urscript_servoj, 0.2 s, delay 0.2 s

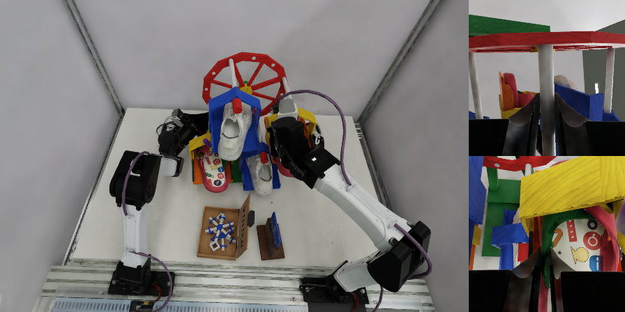R joints 37 87 84 -29 30 10, 386 -106 289, 89 7 -45, 13 -98 11, 7. L joints -10 126 67 82 30 -117, 513 114 251, 71 -61 35, -8 42 90, 14. Camera -127 33 931, 57 0 -82, 3 -100 3
servoj([0.6493, 1.5098, 1.4731, -0.5080, 0.5196, 0.1664]) # right
rq_move(234) # right
servoj([-0.1690, 2.1979, 1.1644, 1.4238, 0.5256, -2.0339]) # left
rq_move(214) # left

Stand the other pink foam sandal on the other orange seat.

servoj([0.6315, 1.5202, 1.4840, -0.4806, 0.4747, 0.1629]) # right
rq_move(255) # right
servoj([-0.1802, 2.2373, 1.1483, 1.4175, 0.5327, -1.9966]) # left
rq_move(255) # left
